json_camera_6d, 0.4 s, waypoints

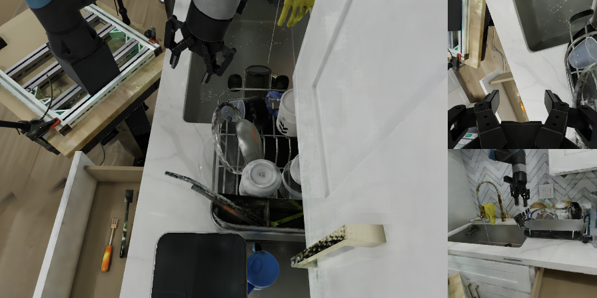R -69 -166 613, -34 48 81, 89 45 11, 60. Camera 951, -1 -46 -89
{"arm": {"position": [-0.069, -0.166, 0.613], "rotation": [0.309, -0.757, 0.576, 0.887, 0.447, 0.112], "gripper": 0.060}}

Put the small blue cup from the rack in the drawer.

{"arm": {"position": [0.044, -0.144, 0.664], "rotation": [0.321, -0.629, 0.708, 0.848, 0.524, 0.081], "gripper": 0.061}}
